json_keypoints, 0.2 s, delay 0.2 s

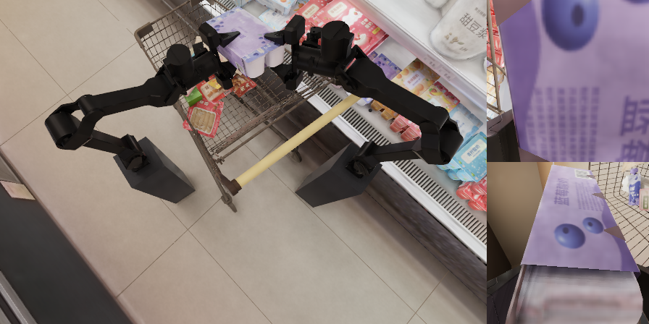R 237 -47 527, 44 84 -30, -31 -17 -93, 78. L 267 37 502, 61 -79 -1, 28 20 94, 60. Camera -225 16 1149, 24 0 -97, 3 -100 1
{"right": {"points": [184.2, -148.0, 562.7, 252.6, -38.3, 572.2, 221.8, -54.9, 480.8]}, "left": {"points": [193.6, 132.3, 503.7, 278.0, 45.3, 539.7, 255.6, 29.2, 464.9]}}

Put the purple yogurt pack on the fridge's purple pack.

{"right": {"points": [187.5, -141.3, 560.7, 256.4, -31.5, 571.6, 224.9, -48.3, 477.7]}, "left": {"points": [193.4, 132.3, 503.7, 276.4, 44.1, 534.2, 257.1, 30.4, 469.9]}}
